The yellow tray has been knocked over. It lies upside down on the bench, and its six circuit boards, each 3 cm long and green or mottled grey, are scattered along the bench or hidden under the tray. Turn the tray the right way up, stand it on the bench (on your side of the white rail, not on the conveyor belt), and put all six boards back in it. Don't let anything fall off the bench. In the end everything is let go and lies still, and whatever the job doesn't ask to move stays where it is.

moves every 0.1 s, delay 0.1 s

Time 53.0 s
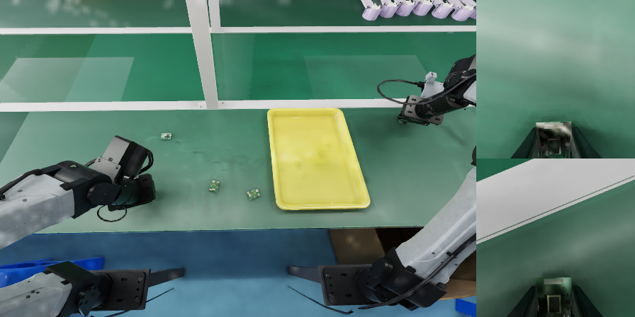C563 R641638359515590540593501464022 L435639293491596525596502529022

R499487494497500501480 L500477498499503500479
R499473494497499501480 L501453497499506500479
R498458495498497501480 L507433499500511500479
R498445496500497500490 L512424500501515499490
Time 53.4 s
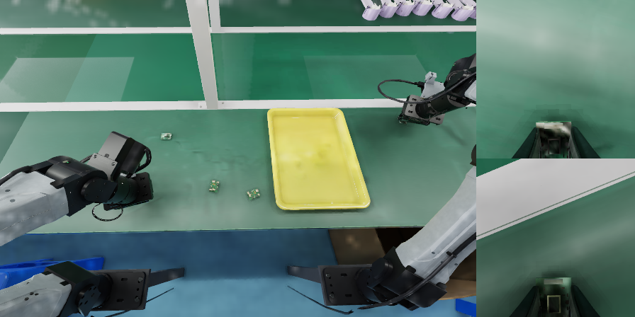C563 R640636358513592537594501465021 L435629294491596527596501526022

R490443496502495499490 L523448494498520500490
R480445493502493499490 L531473489495523501490
R478450493503493499490 L529491488494520501490
R472452493505491498490 L533496493495520501490
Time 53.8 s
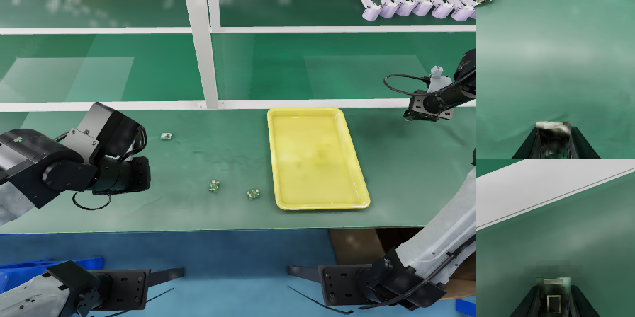C563 R639631356511594534595500468021 L443617295496595530600501510022

R463458493506490498490 L538495500498520499490
R463465494506490499490 L537493503500518498490
R464465497508490499490 L540493505501519497490
R465465500509490498490 L543493507502520496490
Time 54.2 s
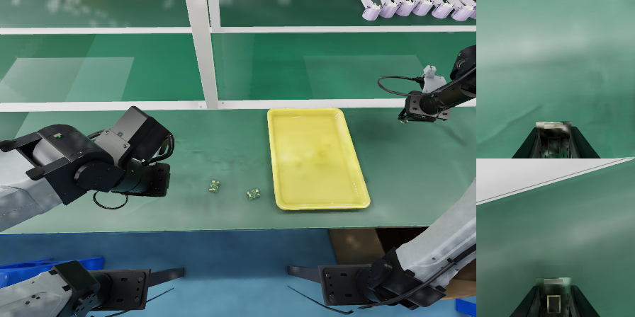C563 R629628351507595532597501477021 L454618294499597526599504490022

R470465500510491498490 L541492508502519496490
R467464501510490498490 L544492508502520495490
R466464501511490498490 L546492508502521495490
R469465500510491498490 L542492507502519495490
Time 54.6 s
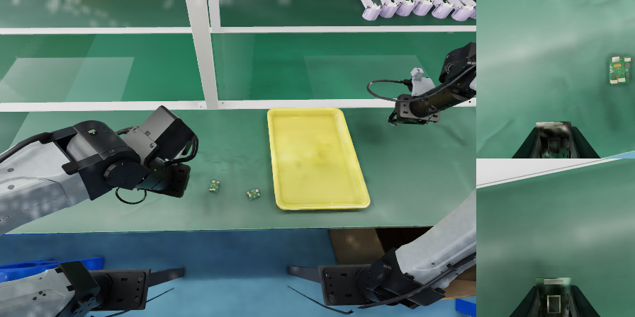C563 R620627348504595532599501486021 L465618295505597526596503472022

R467466500510491499490 L545493507502521495490
R466466500510490499490 L546492507502521496490
R469468499509491499490 L543492507502520496490
R466469498509491499490 L545492507502521495490
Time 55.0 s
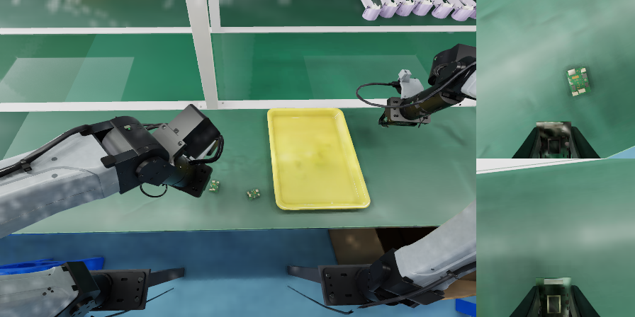C563 R610626345501594533600501494021 L478619297510596525589502454022

R464469498510490499490 L546492506502522495490
R468470498509491500490 L543492506502520496490
R466470498509491500490 L546492505502521496490
R465470498510491500490 L547493505501522496490
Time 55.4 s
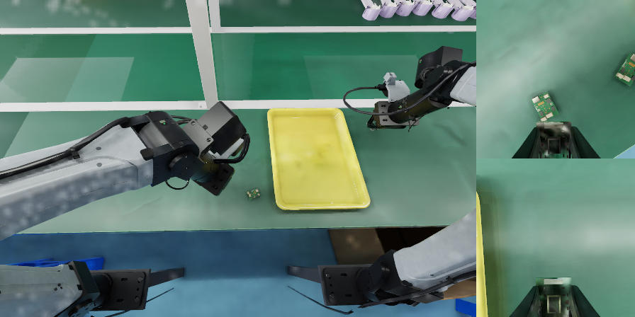C563 R602626343498594533600501502022 L488619299515596523581502441022

R468472496509492500490 L542493505501520496490
R466472497509491500490 L544493504501522496490
R465472498509491500490 L545493503501523496490
R468473497509492501490 L542493502501521496490
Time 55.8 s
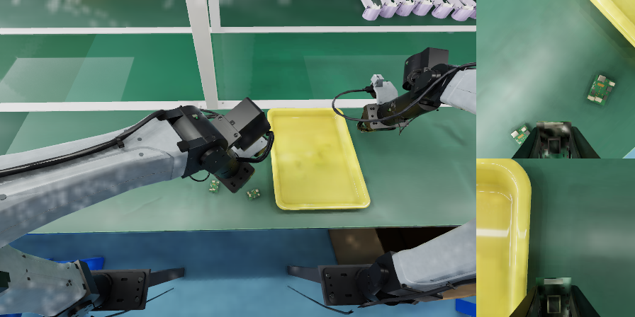C563 R593625341495594533599501510022 L500619301520596521569502428022

R466474496508491501490 L543494501500522496490
R465473495509491501490 L544495500500523497490
R468474496509492501490 L540494501500521497490
R467479495508491501490 L542495500499523497490
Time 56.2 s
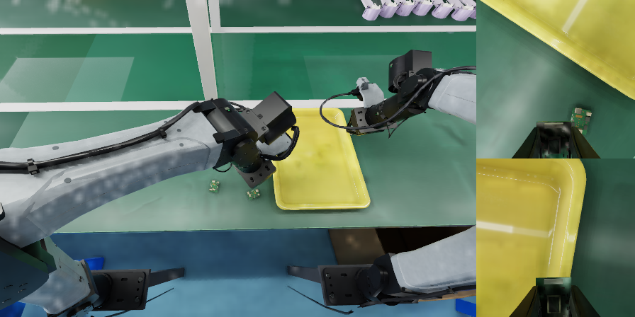C563 R582625337492594533598501520022 L515619304526595518553502415022

R468483496508491502490 L541496498499524498490
R472486497508492502490 L538496499499522498490
R476494498508493502490 L539498497499523498490
R481501501509493502490 L539499495498524499490
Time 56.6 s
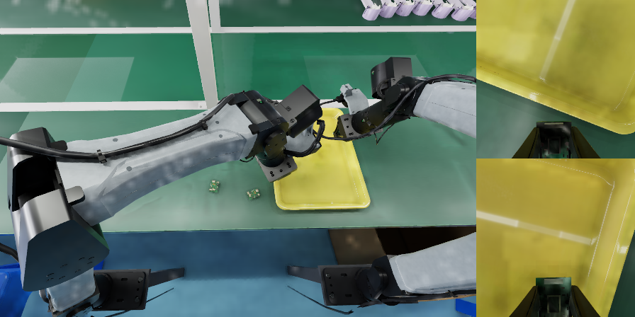C563 R574628334489594531596502528022 L527620305530594514536502407022

R486500503510495502490 L535498496498521499490
R488504506510495502490 L529511495498522499490
R490507510510495502490 L522523493498522500490
R491507510509495502490 L519526494498521500490
